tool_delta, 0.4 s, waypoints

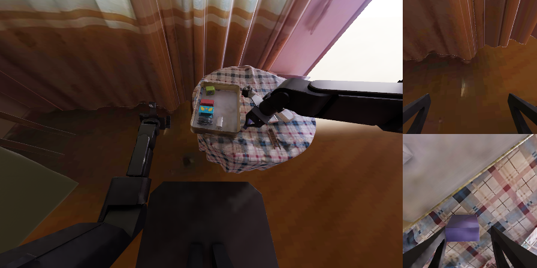R 211 379 283, -15 97 17, 72 -1 70, 54. L -237 500 398, -8 51 86, 99 14 1, 99. Base. Camera 418, 0 87 50, 100 0 0

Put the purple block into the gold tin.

R500494511501498500501 L500500500500500500500
